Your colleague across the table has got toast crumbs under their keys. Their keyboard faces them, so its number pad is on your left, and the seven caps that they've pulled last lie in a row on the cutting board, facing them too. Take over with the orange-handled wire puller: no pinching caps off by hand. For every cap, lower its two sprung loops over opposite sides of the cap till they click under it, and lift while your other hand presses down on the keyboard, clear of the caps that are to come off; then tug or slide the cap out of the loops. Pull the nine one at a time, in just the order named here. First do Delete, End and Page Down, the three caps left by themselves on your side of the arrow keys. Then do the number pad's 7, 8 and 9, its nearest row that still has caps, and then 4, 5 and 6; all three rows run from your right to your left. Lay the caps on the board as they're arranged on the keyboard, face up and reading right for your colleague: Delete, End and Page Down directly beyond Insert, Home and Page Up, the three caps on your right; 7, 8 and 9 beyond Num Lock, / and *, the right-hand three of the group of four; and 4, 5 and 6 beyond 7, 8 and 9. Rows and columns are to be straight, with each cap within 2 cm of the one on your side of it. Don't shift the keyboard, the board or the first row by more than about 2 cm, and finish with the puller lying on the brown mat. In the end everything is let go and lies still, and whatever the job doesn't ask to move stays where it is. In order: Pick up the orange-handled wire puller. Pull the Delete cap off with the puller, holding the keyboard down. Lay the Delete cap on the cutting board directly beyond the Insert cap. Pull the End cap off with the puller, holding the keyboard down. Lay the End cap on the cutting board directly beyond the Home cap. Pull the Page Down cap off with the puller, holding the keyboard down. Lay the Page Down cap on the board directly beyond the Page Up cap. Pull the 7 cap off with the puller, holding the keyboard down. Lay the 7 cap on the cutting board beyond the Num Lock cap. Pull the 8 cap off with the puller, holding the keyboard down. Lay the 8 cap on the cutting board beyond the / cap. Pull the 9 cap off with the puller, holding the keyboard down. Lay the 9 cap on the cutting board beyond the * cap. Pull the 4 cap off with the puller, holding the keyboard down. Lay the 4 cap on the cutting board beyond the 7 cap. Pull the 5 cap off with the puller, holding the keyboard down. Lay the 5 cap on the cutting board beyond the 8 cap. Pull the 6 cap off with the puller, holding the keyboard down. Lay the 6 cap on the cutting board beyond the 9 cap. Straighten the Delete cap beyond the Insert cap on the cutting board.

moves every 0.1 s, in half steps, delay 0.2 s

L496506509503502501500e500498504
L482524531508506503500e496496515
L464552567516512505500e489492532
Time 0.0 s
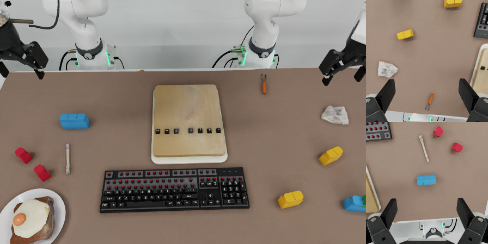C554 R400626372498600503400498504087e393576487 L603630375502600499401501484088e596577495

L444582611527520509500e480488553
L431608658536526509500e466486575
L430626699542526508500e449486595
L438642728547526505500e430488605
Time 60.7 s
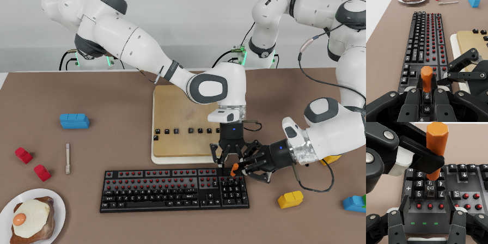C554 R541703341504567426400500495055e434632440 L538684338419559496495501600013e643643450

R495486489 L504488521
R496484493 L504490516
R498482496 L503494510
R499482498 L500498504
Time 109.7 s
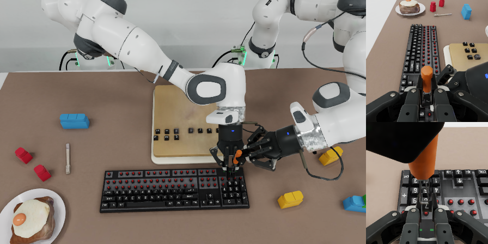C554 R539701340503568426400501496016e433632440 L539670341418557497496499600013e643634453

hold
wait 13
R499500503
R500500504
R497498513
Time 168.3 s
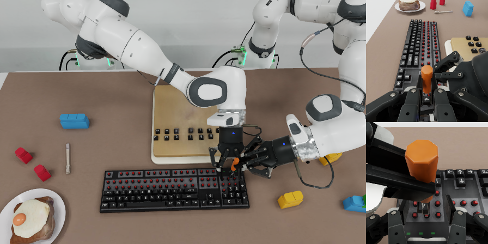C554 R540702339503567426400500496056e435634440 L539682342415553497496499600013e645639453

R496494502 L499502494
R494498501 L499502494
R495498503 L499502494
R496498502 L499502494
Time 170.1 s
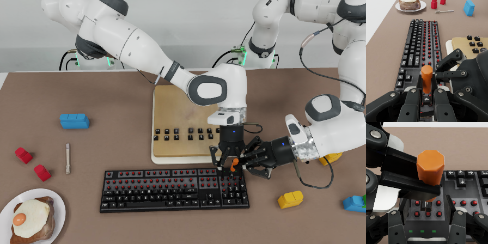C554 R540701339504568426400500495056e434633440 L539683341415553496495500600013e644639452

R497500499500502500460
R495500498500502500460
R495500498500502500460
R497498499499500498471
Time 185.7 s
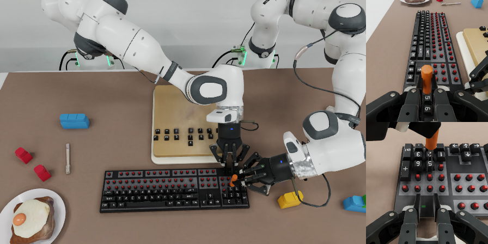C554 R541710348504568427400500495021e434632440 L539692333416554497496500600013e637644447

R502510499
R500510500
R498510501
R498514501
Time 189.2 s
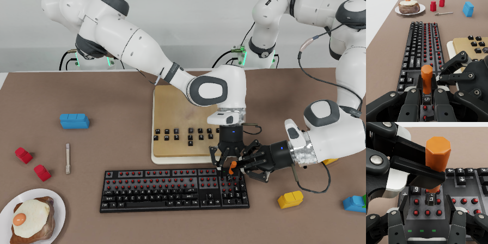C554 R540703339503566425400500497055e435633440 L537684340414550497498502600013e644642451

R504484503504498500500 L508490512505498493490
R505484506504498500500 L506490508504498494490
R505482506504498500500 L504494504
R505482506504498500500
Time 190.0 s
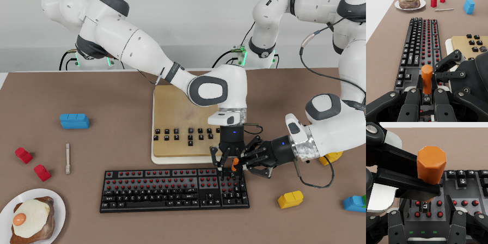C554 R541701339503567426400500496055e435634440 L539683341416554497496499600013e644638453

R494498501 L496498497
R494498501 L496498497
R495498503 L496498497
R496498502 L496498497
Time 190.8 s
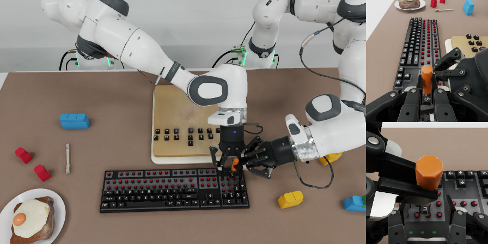C554 R541701339503567426400500496055e435634440 L539683341416554497496499600013e644638453

L496498497
L496498497
L498498496
hold
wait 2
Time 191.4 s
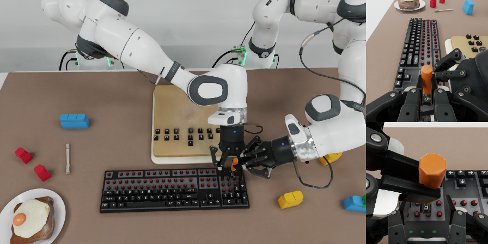C554 R540701339503567426400500496055e435633440 L539683341416554497496499600013e644638452

hold
R499500498500500500460
R497500499500500500460
R497500499500500500460
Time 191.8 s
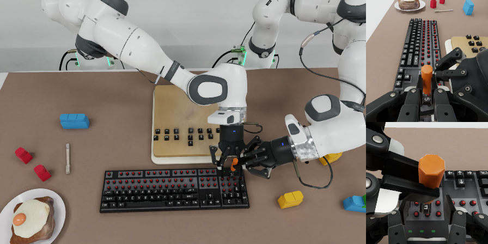C554 R540701339503567426400499496047e434633440 L538683341415553497496499600013e644639452

R497500499500500500471
R500500500500500500487
R500500500500500500495
R500500500500500500495 L500494500
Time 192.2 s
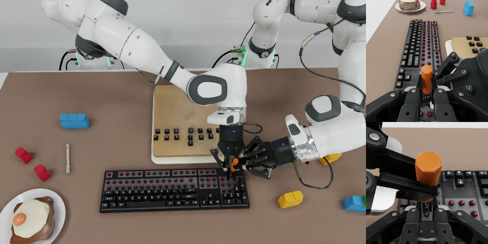C554 R540701339503567426400499496016e434633440 L538683341415553497496499600013e644639452

R500500500500500500495 L500488500
L500472500
L501460502
R501506502 L501458502
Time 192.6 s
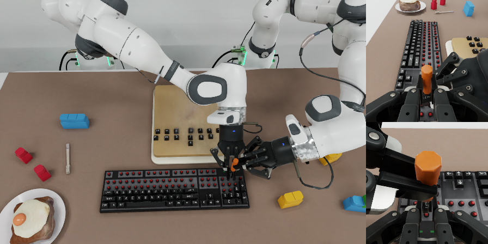C554 R540700339503567426400499496016e434632440 L538682341415553496496500600013e644639452

R502512504 L502454504
R500518504 L500452504
R500522504 L500452504
R501518502 L502460508504500496490
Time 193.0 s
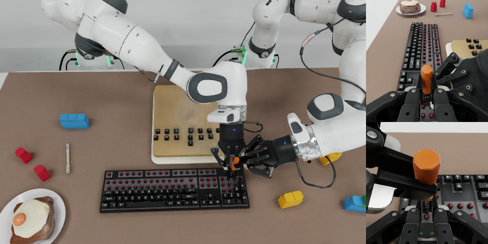C554 R540699339503567426400500496016e434632440 L538678340414551496496501600013e644638452

R503508496 L506474508505500493490
R504500494 L507488510507498492490
R505498493 L507488510506498490490
R505498493 L507486510506498490490
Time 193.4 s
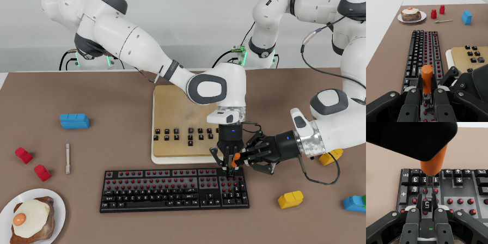C554 R539701340502568426400498495016e434632440 L538672340413550496497502600013e644638452

R505498493 L508488512506498490490
R505498493 L508494512508498489490
R506498495 L508498512508498489490
R507500496 L508500512508498489490
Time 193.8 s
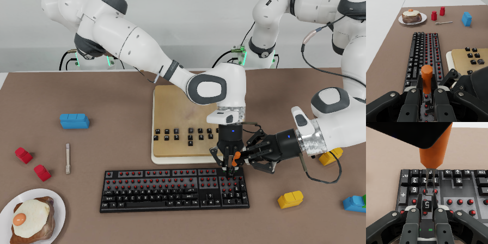C554 R539701339502567426400499496016e434632440 L537670340413549496497503600013e644637452

R509500500 L508502512508498489490
R508500503 L508502512508498489490
R507498501 L509502509506498490490
R504498500 L510504506503500492490
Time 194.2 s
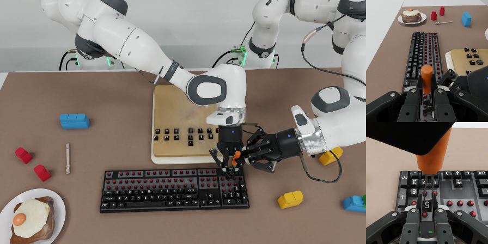C554 R539701339502568426400499496016e434633440 L537670340414550497496501600013e643636453

L509506504
L505506502
L503506501
hold
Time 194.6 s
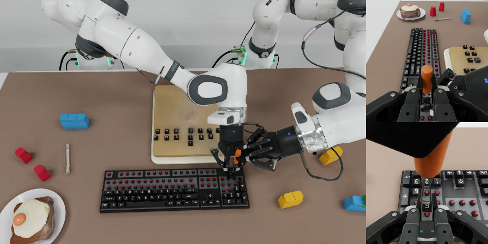C554 R540701339503567426400500496016e434633440 L539670341416554497496500600013e643633453

hold
hold
L496498502
L496498502
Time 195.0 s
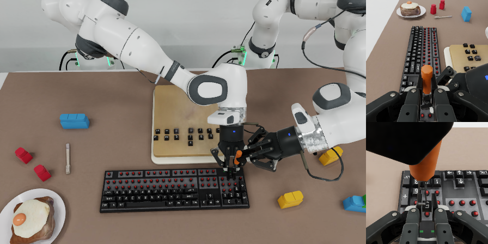C554 R540701339503567426400499496016e434633440 L539671341416554497496499600013e643633453

L496498502
L496498502
L496498502
L496498502
L496498502
L496496502
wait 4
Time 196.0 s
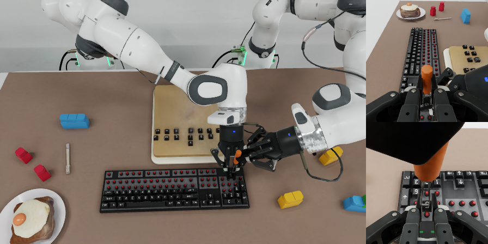C554 R540701339503567426400499496016e434633440 L538670341415553497496499600013e643634453

hold
R499500503
R498500505
R496498511
R496496518
R489492528
R481486538
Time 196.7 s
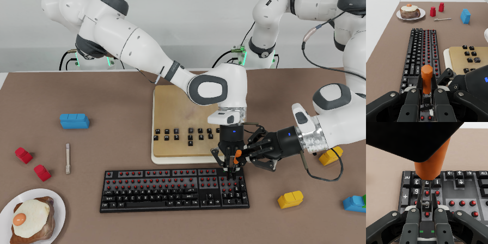C554 R541701340503567426400499495016e434632440 L538670341415553497496500600013e643634453

R469478549 L503502496
R457468557 L505502493
R444466566 L509502487
R434468573 L512502480
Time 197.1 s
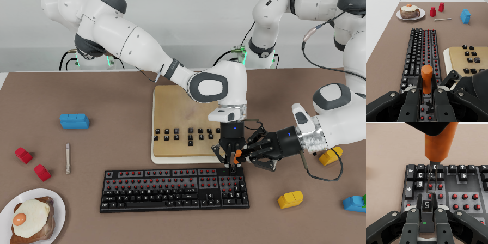C554 R541700345505568427400501494016e431628440 L539670341415553497496500600013e643634453

R423476579496506502490 L517506471501498502490
R415484581497506504490 L520508463
R411490581497506504490 L520514459
R408494580497506504490 L516520456
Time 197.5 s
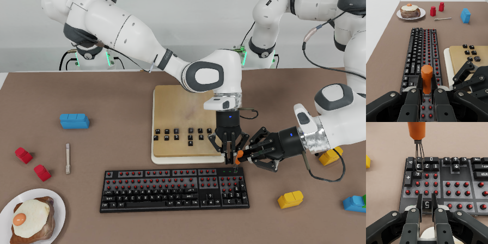C554 R537697354506568427400502493016e425619441 L541670340415553497496500600013e643635453

R409496577497506504490 L510526457
R411498572497506504490 L504530460
R417504562497506504490 L500534464
R420508556497506504490 L498538470
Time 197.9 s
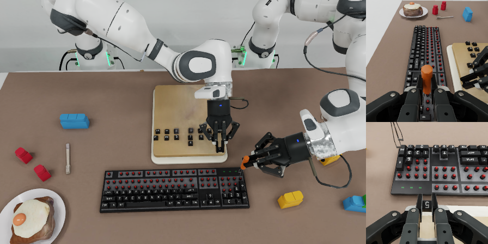C554 R530697364506568427400501493016e420611443 L544674336415552497496499600013e643637452

R429514545496508502490 L498540474
R436518537496508502490 L497542477
R444516526496506502490 L497542477
R450514516496506502490 L497540477
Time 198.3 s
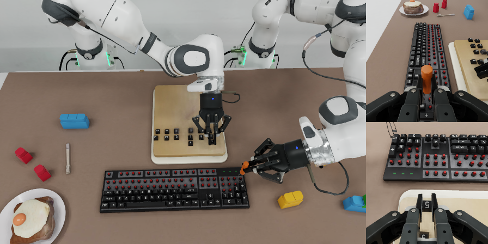C554 R525700371505569427400500493016e417606445 L544679336414552498497499600013e642640451

R454508507496506500490 L496538475
R458504501496506500490 L496534475
R460502500496506500490 L495530473
R462502499496506500490 L495526473
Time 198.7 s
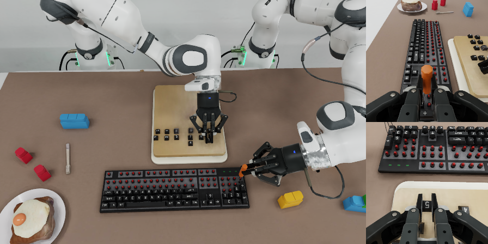C554 R524702372505569427400500493016e416606446 L544684336414551499498498600013e642642450

R462506499496506500490 L495520473
R463508498496506500490 L497518472
R463512498496508500490 L497514472
R462514496497508499490 L497512472
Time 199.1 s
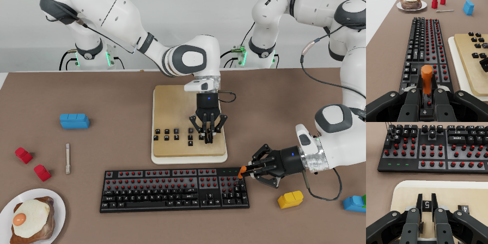C554 R524702373505568427400500493016e416606446 L544685336414551499498498600013e642643450

R462516496498506501490 L497510472
R462516496498506501490 L497510472
R462514496498506501490 L495508478
R463512498497506499490 L496506484
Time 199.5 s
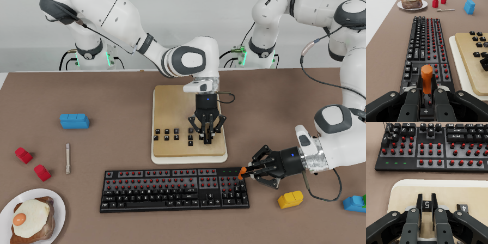C554 R523704372505568427400500493016e416606446 L544686335414552498497499600013e641643449

R465508497497506499490 L498502492
R465508497497506499490 L503500496
R465506497497506499490 L504500500
R467506496497506499490 L504500503
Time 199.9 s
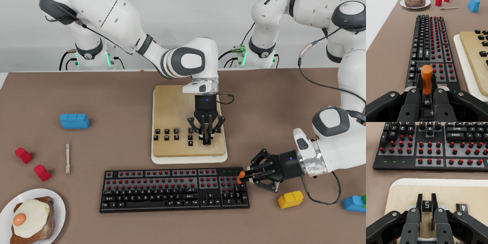C554 R522704373505568427400500493016e416606445 L543687333415552497496500600013e640643448

R467506496497506499490 L502500504
R470502497498506501490 L500498504
R478496500 L500498504
R485490501 L500498504
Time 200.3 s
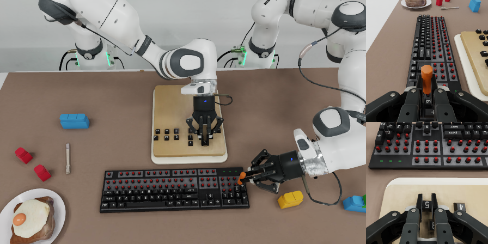C554 R520706372504568427400501495016e416606445 L544687332415552496496500600013e640643448

R490490503 L500498504
R493492504 L500498504
R496494502 L500498504
L500498504
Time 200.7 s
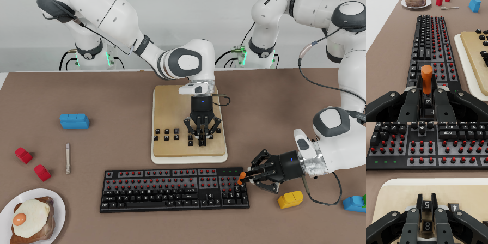C554 R518705372503567426400500496016e415605446 L544687332415552496496500600013e640643448

L500498504
R501504502 L500498504
R501504502 L500498504
R501504502 L500498504
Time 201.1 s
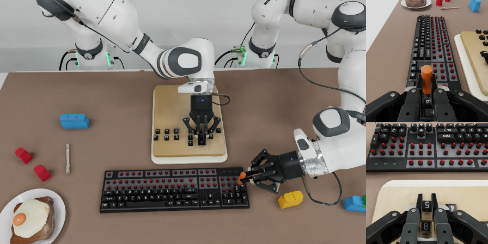C554 R518705372503567426400500496016e415604447 L544687332415552496496500600013e640643448

L500498504
L500498504
L500500504
L502500504
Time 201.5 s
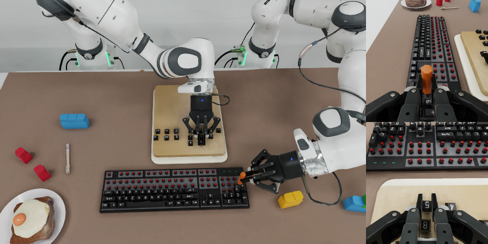C554 R518705372503568426400500496016e415604447 L544687333415552497496500600013e640643448

L502500504
hold
hold
hold
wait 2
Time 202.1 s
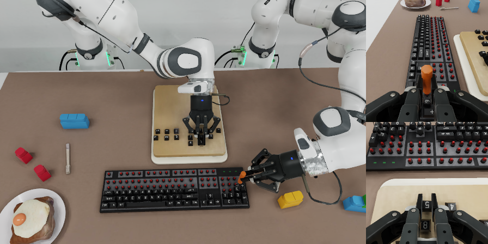C554 R518705372503568426400500496016e415604447 L544687333415552497496499600013e640643448

hold
R502504499
R502506499500500500514 L500500500499500503490
R502506499500500500506 L499500498
R504506498500500500506
R504504498 L497500499
R504496498
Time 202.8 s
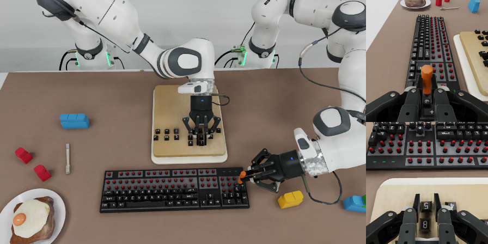C554 R518705372503568426400500496022e415604447 L544687333415552497496499600013e640643448

R504490498
R504476498
R504462498
R507452492
R510446488
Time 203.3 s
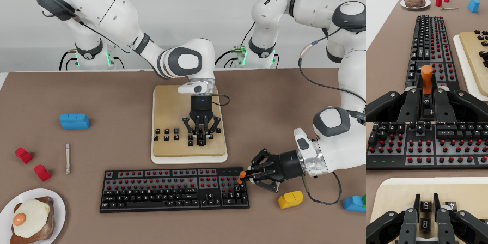C554 R518705373502568427400500496022e415603447 L544687333415552497496499600013e640644448

R514456479
R521468474
R529482463
R537492459 L499500498
